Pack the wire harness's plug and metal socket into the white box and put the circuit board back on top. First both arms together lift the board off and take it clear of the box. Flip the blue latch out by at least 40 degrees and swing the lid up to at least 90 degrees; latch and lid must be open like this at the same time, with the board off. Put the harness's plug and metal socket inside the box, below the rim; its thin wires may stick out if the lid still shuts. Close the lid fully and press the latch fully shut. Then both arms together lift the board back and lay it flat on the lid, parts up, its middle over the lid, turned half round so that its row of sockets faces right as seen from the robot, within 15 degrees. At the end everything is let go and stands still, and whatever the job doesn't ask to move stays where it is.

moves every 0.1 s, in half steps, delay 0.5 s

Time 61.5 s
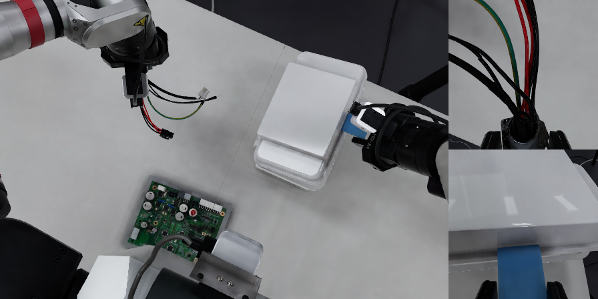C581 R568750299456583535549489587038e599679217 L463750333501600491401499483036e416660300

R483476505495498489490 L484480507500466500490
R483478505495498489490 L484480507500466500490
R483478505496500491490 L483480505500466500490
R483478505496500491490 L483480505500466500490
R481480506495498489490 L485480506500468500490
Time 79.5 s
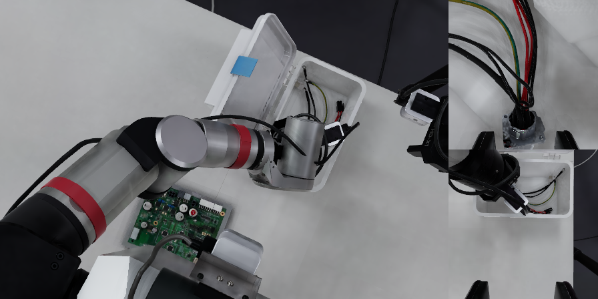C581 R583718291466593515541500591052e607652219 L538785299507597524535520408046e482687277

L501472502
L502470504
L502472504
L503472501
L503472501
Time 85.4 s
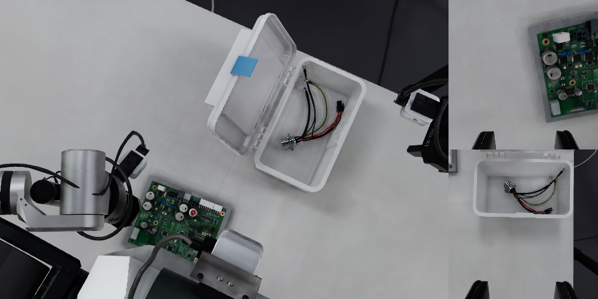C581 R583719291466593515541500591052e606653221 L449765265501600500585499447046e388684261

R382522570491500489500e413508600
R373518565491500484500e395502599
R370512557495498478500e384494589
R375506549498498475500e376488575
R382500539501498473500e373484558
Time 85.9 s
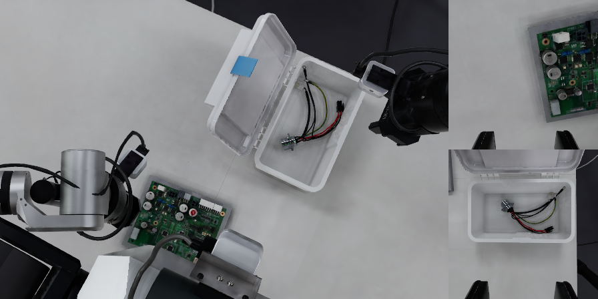C581 R564724304468594509543506590052e594656237 L449765265501600500585499447046e388684261

R396496533505498472500e379482543
R413492525508498473500e389484527
R427490519509500476500e408486514
R449490514509500481500e432488508
R473494508506500489500e461492502
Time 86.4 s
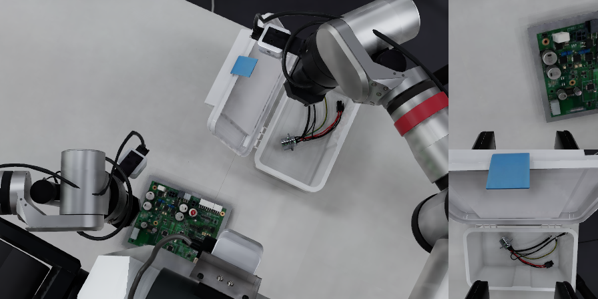C581 R530728318486599505544502590052e567656257 L449765265501600500585499447046e388684261

R493496503e487496501
hold
hold
hold
hold
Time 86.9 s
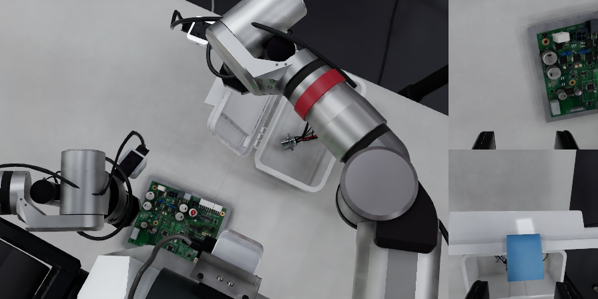C581 R513726322504599511542489590052e545653262 L449765265501600500585499447046e388684261

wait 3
R503508503 L503504492501498502481
R505518502 L504508485501496502481
R507524501 L505512476500494500489
R507526501 L504514474500492500500e501524452
R504526500 L503516472500492500500e503528442
R504526500 L504516474498490501500
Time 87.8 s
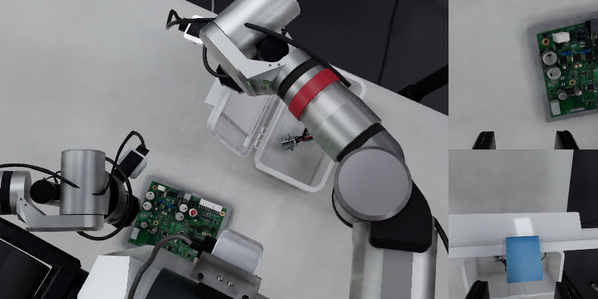C581 R513726323505599511542488590052e544653262 L449765265501600500585500447038e389685259

R504520500 L503518477498490501500
R502514499 L503518477500492500500e506518454
R500508500500500500470e498494501 L503520477500492500500e506518445
R500504500500500500470e498490501 L501522478498490501500
R501498502502500499482 L503524481500492500500
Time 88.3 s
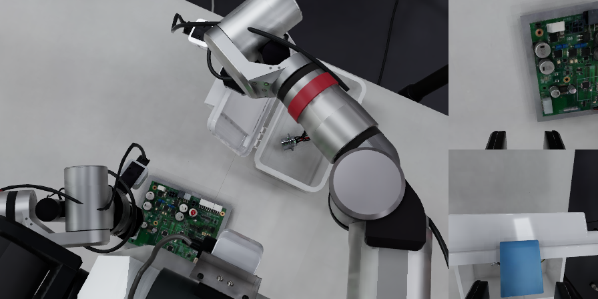C581 R515732323505599511542488590052e543655262 L451769259501600500588500452027e390689251

R501500502500500500486 L503524483500492500500
R501500502500500500486 L503524483498492501500e514514452
R500500500500500500485 L502526486500492500500e515516445
R507494497502500504490 L499524487500490500500
R515490494502500505490 L499522492500494500500
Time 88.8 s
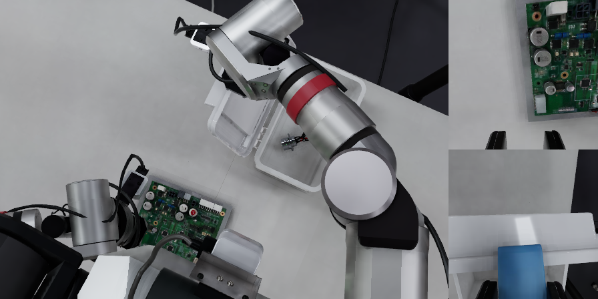C581 R515734323505599511543488590037e543656262 L452774254501600501591500459027e392693241

R518490492503500507490 L501512497
R519490489503498507490 L501504497e509506476
R521490488503498507490 Le510506474
R520490491503500507490
R522492490503500507490
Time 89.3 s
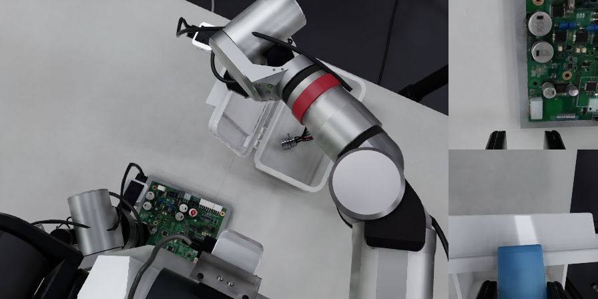C581 R517733322504599512543488589037e547654262 L452780251501600501593499464027e394696233

R521492488504500509490
R521492488504500509490
R521494488503500507490
R521494488503500507490
R521496488503500507490 Le505504487
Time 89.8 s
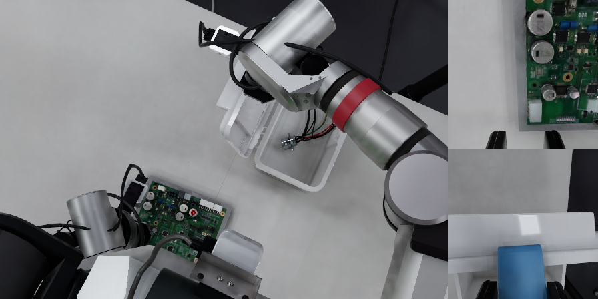C581 R523730320497599515543488589037e560651260 L452780251501600501594499465027e395696230

R522496490503500507490 Le505504487
R522496490504500509490
R521498488504500509490
R521498488503500507490
R521500488503500507490
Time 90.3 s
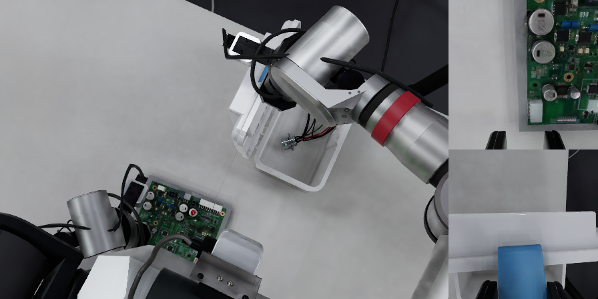C581 R529729317491598518544488589037e572649256 L452780251501600501593499464027e395697230

R522500490503500507490
R522502490503500507490
R522502490504500509490
R523504488504500509490
R521504488503500507490
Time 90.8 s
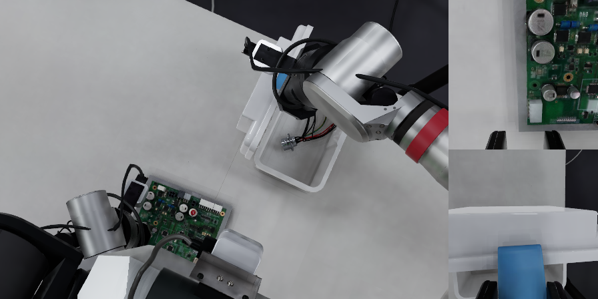C581 R535729313485597521545488588037e581649251 L452780251501600501594499465027e396697229

R521504488503500507490
R521504488501500508490
R522506490501500508490
R520508491504500509490
R521510488503502507490
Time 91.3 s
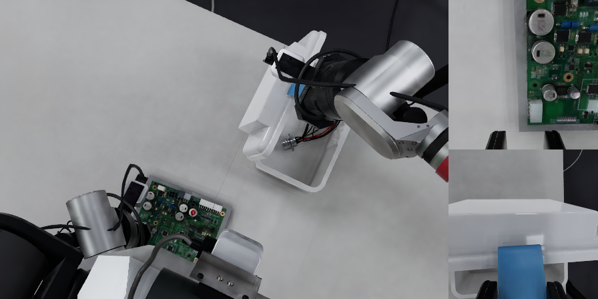C581 R542729310479595524546488588037e589650245 L452780251501600501594499465027e396697228

R522510490503502507490
R522510490503500507490
R521512488503500507490
R521512488503500507490
R519514489501500508490
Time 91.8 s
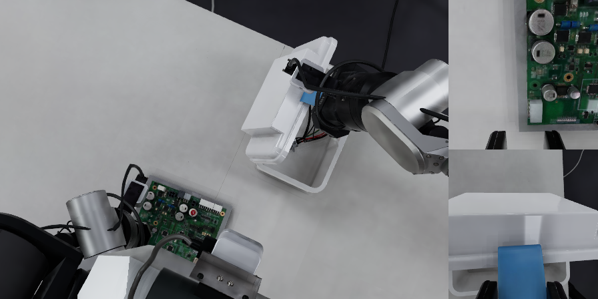C581 R548731308473592527546488588037e595652239 L452780251501600501594499465027e396697228

R520516491501502508490
R522518490503502507490
R522518490503502507490
R520518491503502507490
R520520491503502507490
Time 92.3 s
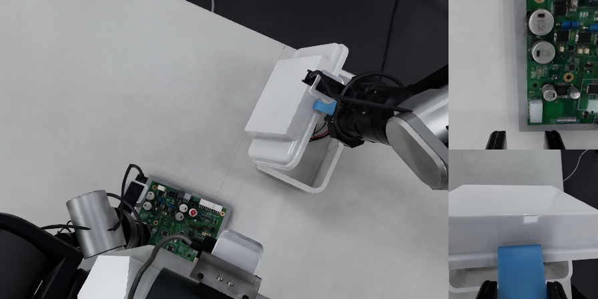C581 R553734305467590529546488588037e599654233 L452780251501600501594499465027e396697228

R520522491501500508490
R518520492501500508490
R518520492503502507490
R517522490503502507490
R516524491503502507490
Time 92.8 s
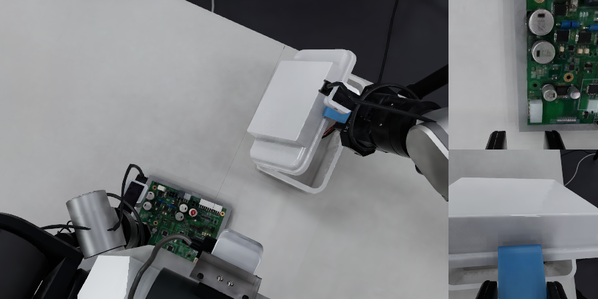C581 R558738302462587532548488587037e602658227 L452780251501600501594499465027e396697228

R516524493503502507490
R515522494501502508490
R513522494501502508490
R513524494503500507490
R515526494503500507490
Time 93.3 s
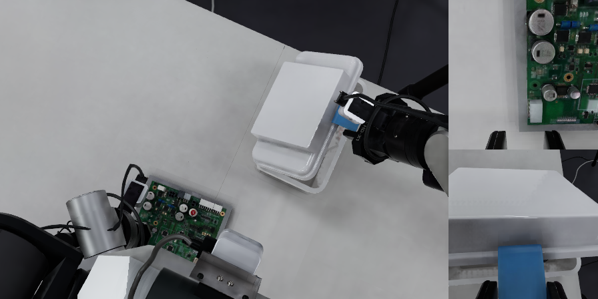C581 R563743300456583535548489587037e603663223 L452780251501600501594499465027e396697228

R513526494501502508490
R510526493501502508490
R510526493503502507490
R511526495503502507490
R509526496501502508490
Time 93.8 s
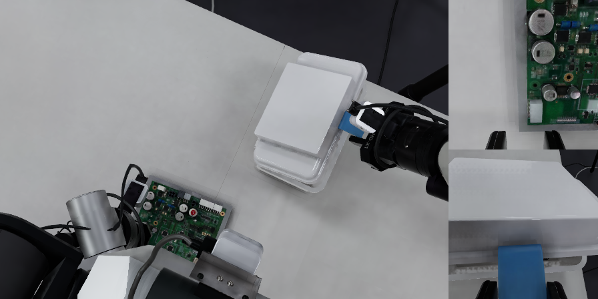C581 R567749299451579537548489587037e603669220 L452780251501600501594499465027e396697228

R507526497501502508490
R505524498503500507490
R505522498503500507490
R505520496501502506490
R505520496501502506490
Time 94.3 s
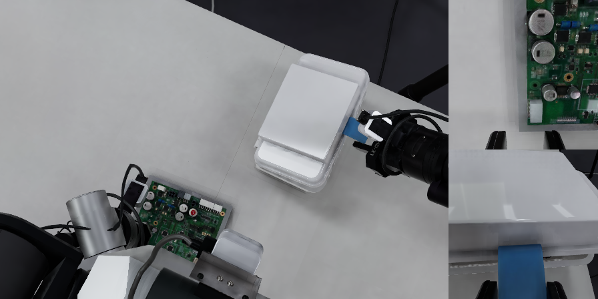C581 R570756297447575539549490586037e601676218 L452780251501600501594499465027e396697228

R504512498
R502512499
R502512499502500504490
R501514497
R501512497502502504490
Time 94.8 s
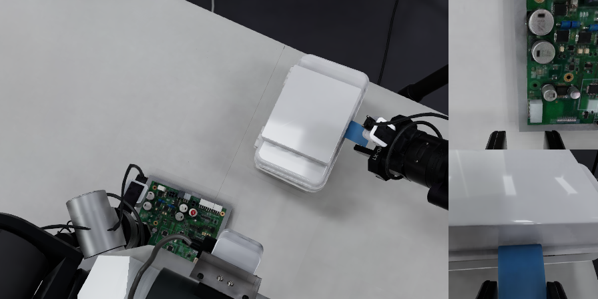C581 R571761297443571541550490586037e597681218 L452780251501600501594499465027e396697228

R502512499
R500510500500500504490
R500508500
R500508500502502504490
R500508500
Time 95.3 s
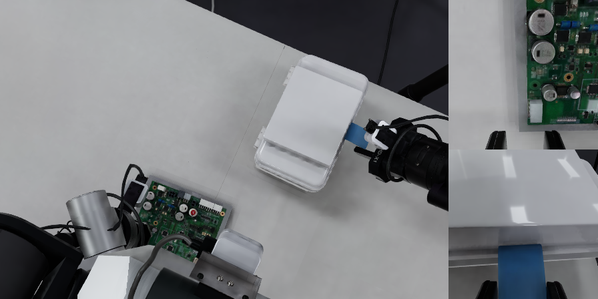C581 R572764296441569542550490586037e595684219 L452780251501600501594499465027e396697228

R500506500
R500504500
R500506500502500504490
R500504500
R500504500
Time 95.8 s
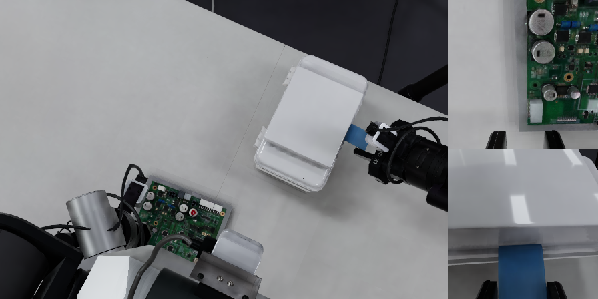C581 R572766296440568542550491586037e593687221 L452780251501600501594499465027e396697228

R500504500
R500504500
R500504500500500504490
R500506500
R498506501
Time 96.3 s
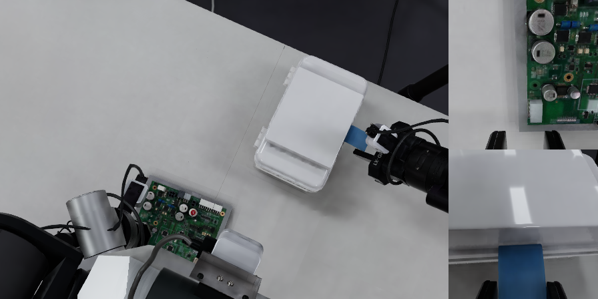C581 R572768296439567543550491586037e591688222 L452780251501600501594499465027e396697228

R498504501
R500502500
hold
hold
hold
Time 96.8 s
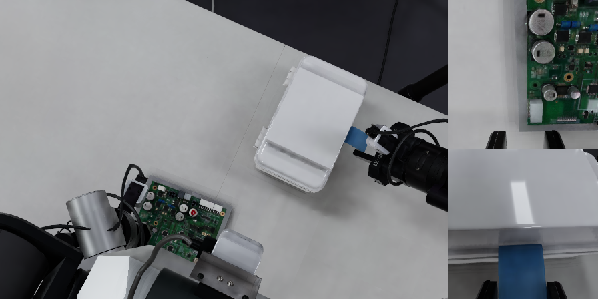C581 R572769296438566542550492586037e589689224 L452780251501600501594499465027e396697228

hold
R499500503501502502514
R499500503501502502512
R500500500500500500508
hold
hold
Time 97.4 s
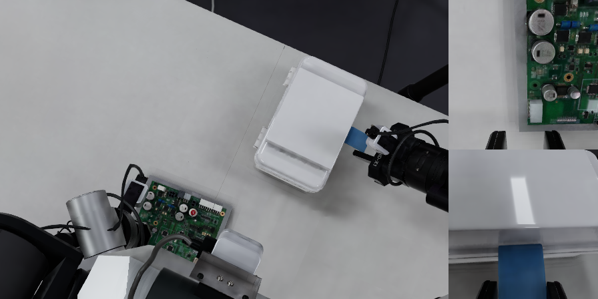C581 R572770296438566543550492586037e588689224 L452780251501600501594499465027e396697228

hold
R499498498
R499496498
R505486498498502496500
R507478495497502493500
R504478494499500492500
R502484495498500495500
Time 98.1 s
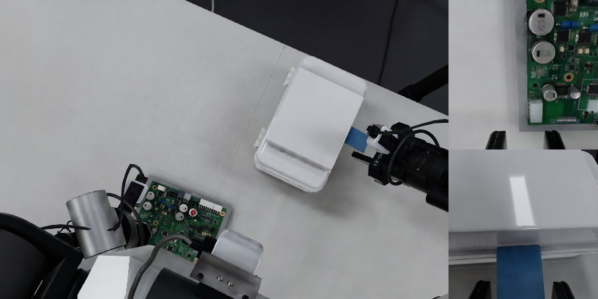C581 R572769296438565543551492586048e589689223 L452780251501600501594499465027e396697228

R503492497498500496466
R502498499499500498466
R500500500500500500480
hold
R501502502
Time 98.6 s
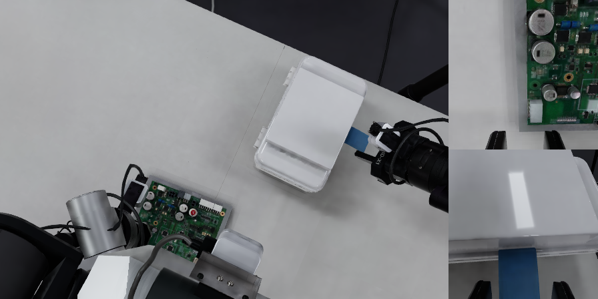C581 R573764295441569542552492585048e594685219 L452780251501600501594499465027e396697228

R501504502
R496512502
R497520503499498498500
R497522503496498495500
R499522503495498493500
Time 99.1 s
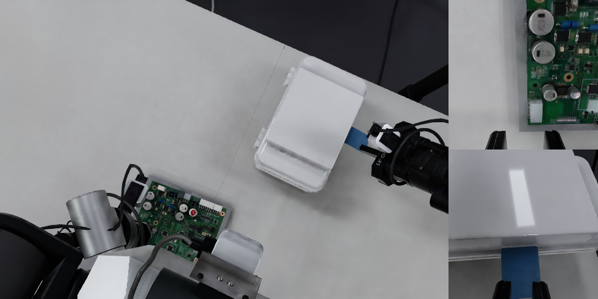C581 R573764295442570542551491585015e595685219 L452780251501600501594499465027e396697228

R496524502494498492500
R493524503494498492500
R492522506492498492500
R492522506491496491500
R493512505495498493500
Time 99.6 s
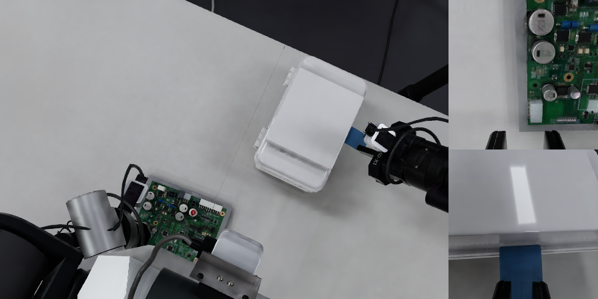C581 R573769295443572540550492586015e592686222 L452780251501600501594499465027e396697228

R491510504497498497500
R491514504
R491512504497498499500
R491506504
R490504507
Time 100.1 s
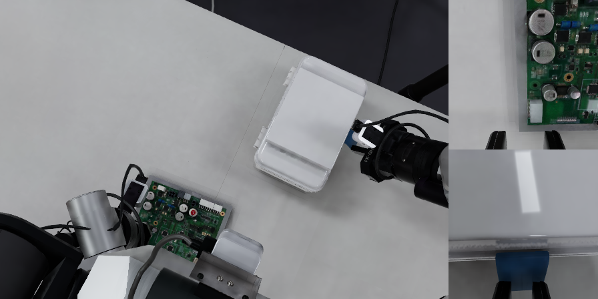C581 R571774296447578534548494588015e589687226 L452780251501600501594499465027e396697228

R491504504
R495504502
R498502501
hold
R503498501500500500511
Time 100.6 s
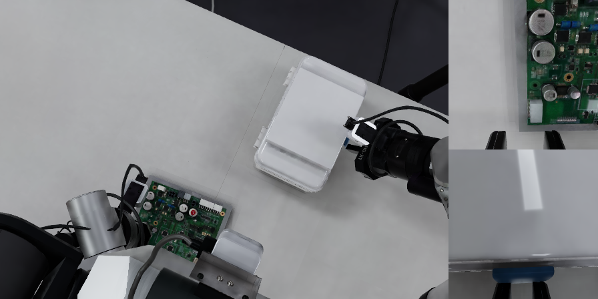C581 R568776297448579532547495588015e586688229 L452780251501600501594499465027e396697228

R504494498500500500511
R511486495501500502507
R516484493
R517482490503502501500
R514482492
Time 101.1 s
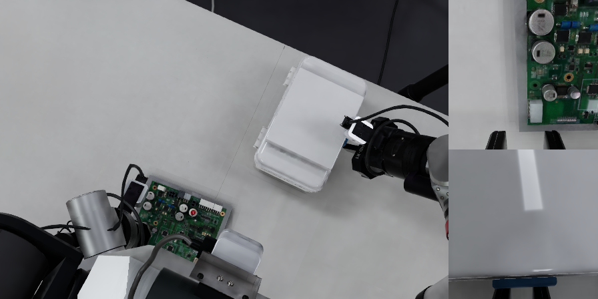C581 R568777298448579532547495588019e586688229 L452780251501600501594499465027e396697228

R509490496
hold
hold
hold
R500500500503500501500e500502496
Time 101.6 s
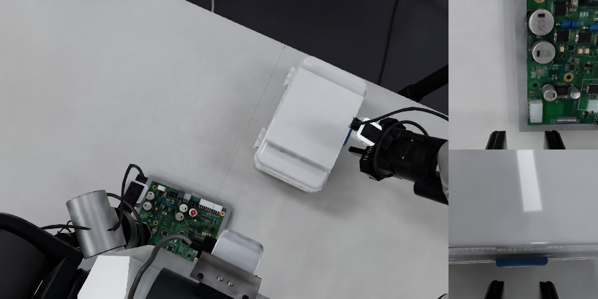C581 R572772296447578533547495588026e589686226 L452780251501600501594499465027e396697228

R498500495505500502500e507504486
R494502487510500502500e515504474
R494500481515500504500e521502462
R492502471515502504500e523502453
R489502461515502504500e526500440
R485498452518502505500e527498433
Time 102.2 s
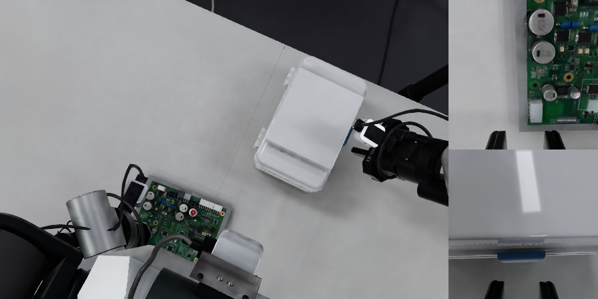C581 R571772296447577534547493588026e592685223 L452780251501600501594499465027e396697228

R487494445517506503500e529492426
R484492435514510502500e529484422
R482490425510510502500e527478422
R480490415504510500500e522474422
R480490410500510500500e520468426
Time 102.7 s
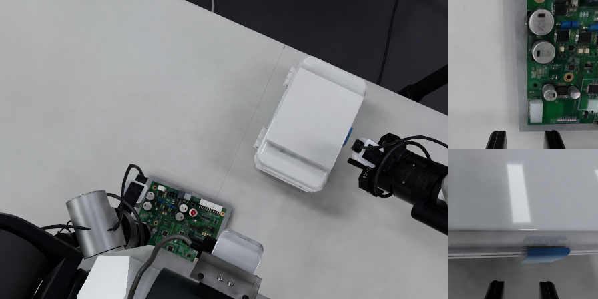C581 R569771289444569547549481585026e597685211 L452780251501600501594499465027e396697228

R478488407497510499500e516464432
R476488406492510497500e514460437
R472490401488510497500e511458445
R471488406486508498500e508458453
R471488410484506498500e507460462
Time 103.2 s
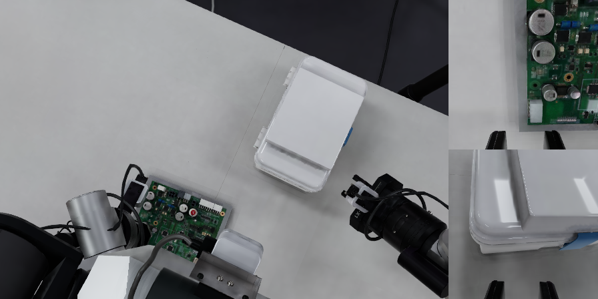C581 R565768270449564558557475578026e604679192 L452780251501600501594499465027e396697228

R473488420483502497500e504462470
R478488435486502498500e505468481
R483490451490500498500e502478484
R490494472493500499500e500488491
R498498490e501496497
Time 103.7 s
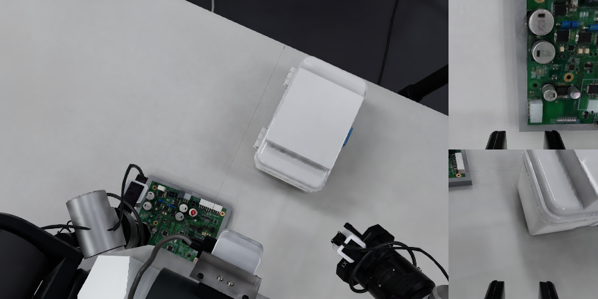C581 R558764246456571554562481576026e606669178 L452780251501600501594499465027e396697228

R500502496
hold
hold
hold
R498502505e498506501
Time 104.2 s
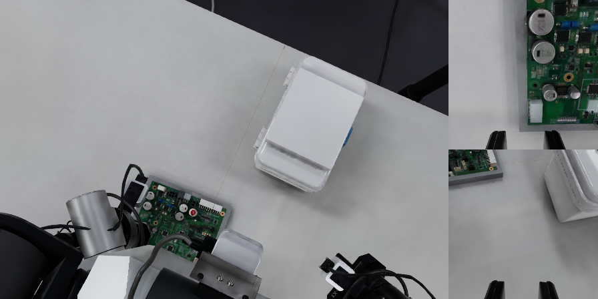C581 R554762235457576548563487577026e607664174 L452780251501600501594499465027e396697228

R491510519501504502500e497522508
R478522538498510505500e494542520
R463532554496510506500e489558540
R444536566492510508500e484568557
R423538573488506507500e478574578
R403538573485500506500e469572597
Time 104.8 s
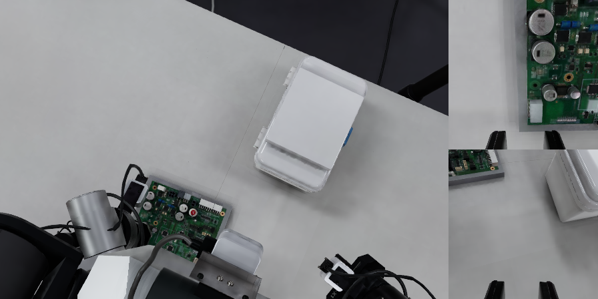C581 R554763237457576549564487576026e606667177 L452780251501600501594499465027e396697228

R388534569485494505500e459566614
R379528558482486499500e450552629
R378522545482478493500e439534639
R385516531483472486500e430516638
R403512519484470479500e422500631
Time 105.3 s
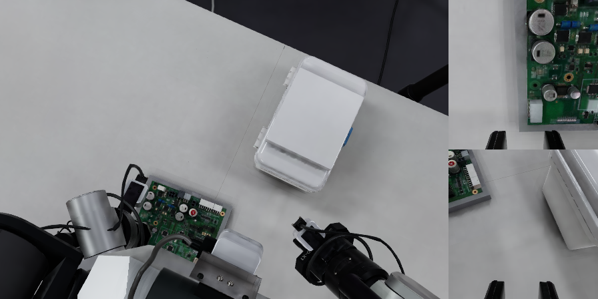C581 R537773253456578545570498571026e601682193 L452780251501600501594499465027e396697228

R423508508487468475500e417486620
R447506504492468471500e419474604
R469504503494472467500e424470586
R482502504496476471500e434472564
R493502503499482478500e450476544
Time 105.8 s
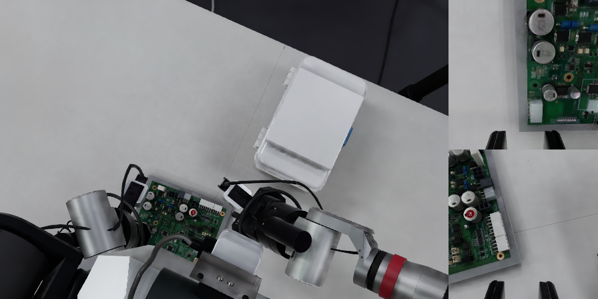C581 R506779263457587522556507583026e585690224 L452780251501600501594499465027e396697228

R502502504501490487500e472484526
R503500503499496494500e489492509
hold
hold
hold
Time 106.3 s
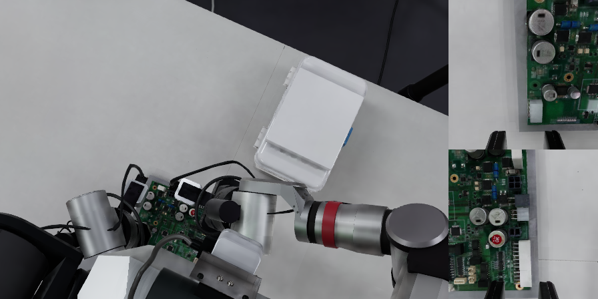C581 R498779263475597509536501593026e568685245 L452780251501600501594499465027e396697228

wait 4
R500508500 L505506498
R500514500 L509510496
R499514498 L510508498
R499514498e504526479 L508508499
R499514498e505530476 L508510499
R499514498 L508512499
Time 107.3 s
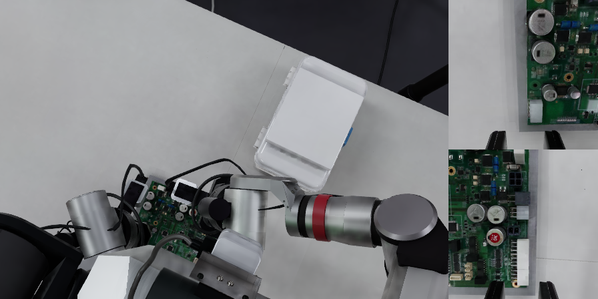C581 R498780264478597508535500594026e565685247 L452781250501600501594499465027e396697228

R500512500 L508510499
R497508499 L506506499
R499508498 L503506501
R498508496e502516486 L501508502
R498510496e502518484 L502508499
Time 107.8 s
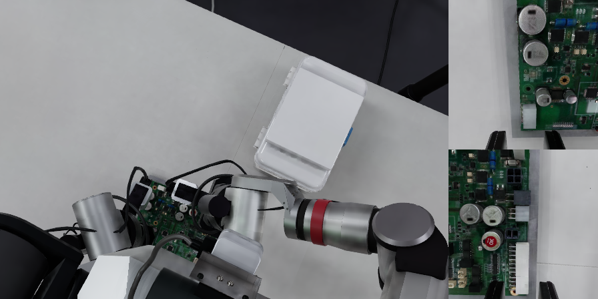C581 R498783264479597508535500594026e565688244 L454783250501600501594499465027e398699228

R499508498 L502506499
R500506500 L503506501
R497506499 L503506501
R497506499 L503506501
R499504498
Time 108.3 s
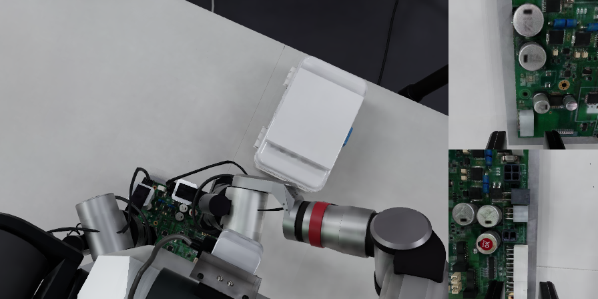C581 R498785264478597508535500594026e564690243 L455785249501600501594499465027e399699228

R499502498 L500504500
R498504496e501510488 L500504500
R498504496e501512488 L500506500
R499504498 L502506499
L503506501
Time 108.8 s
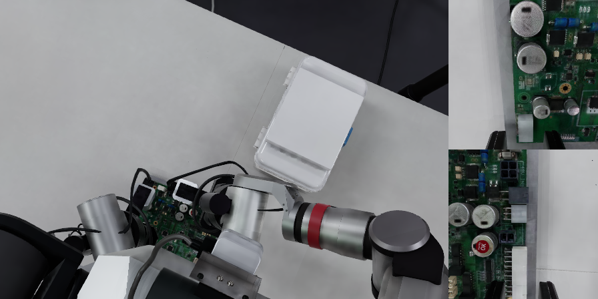C581 R498787264478597508535500594026e564692242 L455786249501600501594499465027e399700228

R500504500 L503506501
L503506501
R499504498 L503504501
R498502496500500500474 L501502502500500500473
R498502496500500500474 L500500500500500500473
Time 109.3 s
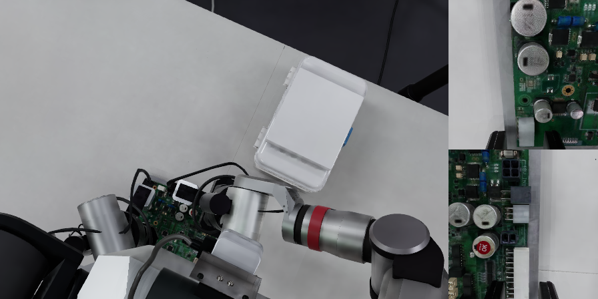C581 R498787264478597508535500594026e564693241 L455788249501600501594499465027e400700228

R499502498500498500487 L500500500500500500486
R499502498500498500488 L500500500500500500488
R499502498500500500488 L500500500500500500488
R499502498500500500488 L500500500500500500488
hold
